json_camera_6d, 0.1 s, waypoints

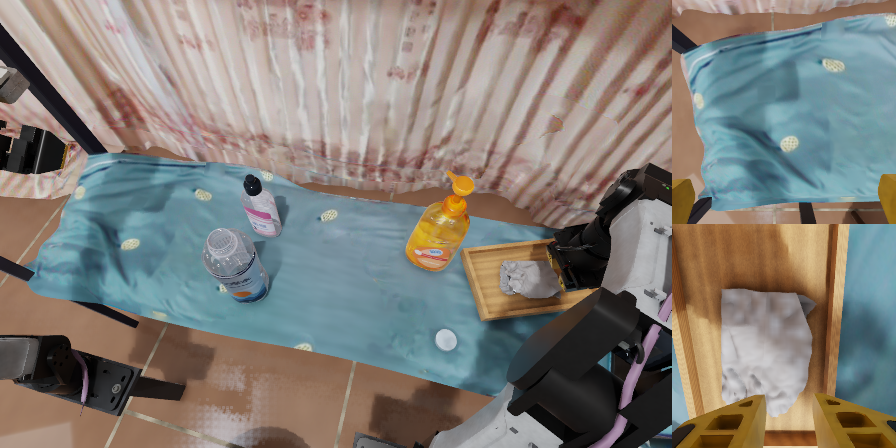R 406 88 625, 14 46 88, 14 87 -48, 24. L -457 -111 518, 10 2 99, 97 22 -10, 94. Camera 702, 0 -48 -87
{"right": {"position": [0.406, 0.088, 0.625], "rotation": [0.980, -0.189, -0.060, 0.138, 0.868, -0.477], "gripper": 0.024}, "left": {"position": [-0.457, -0.111, 0.518], "rotation": [0.218, -0.976, 0.001, 0.971, 0.216, -0.105], "gripper": 0.094}}

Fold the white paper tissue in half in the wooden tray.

{"right": {"position": [0.386, 0.074, 0.605], "rotation": [0.984, -0.172, -0.050, 0.126, 0.861, -0.493], "gripper": 0.025}, "left": {"position": [-0.457, -0.111, 0.518], "rotation": [0.218, -0.976, 0.001, 0.971, 0.216, -0.105], "gripper": 0.094}}
